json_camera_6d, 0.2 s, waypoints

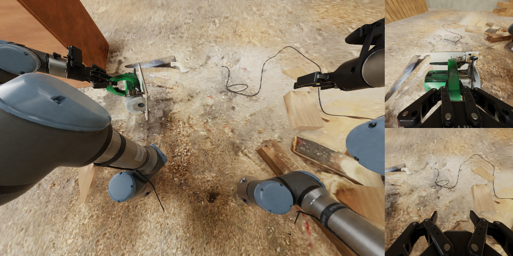R 400 -144 418, 5 -12 99, 100 6 -4, 87. L -403 -241 621, 68 2 73, 34 88 -34, 31. Camera 765, -2 -35 -93
{"right": {"position": [0.400, -0.144, 0.418], "rotation": [0.056, -0.991, -0.119, 0.997, 0.061, -0.044], "gripper": 0.087}, "left": {"position": [-0.403, -0.241, 0.621], "rotation": [0.652, -0.476, -0.589, 0.338, 0.879, -0.337], "gripper": 0.031}}

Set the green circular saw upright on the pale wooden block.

{"right": {"position": [0.400, -0.144, 0.418], "rotation": [0.056, -0.991, -0.119, 0.997, 0.061, -0.044], "gripper": 0.087}, "left": {"position": [-0.397, -0.242, 0.623], "rotation": [0.644, -0.485, -0.592, 0.347, 0.875, -0.339], "gripper": 0.000}}
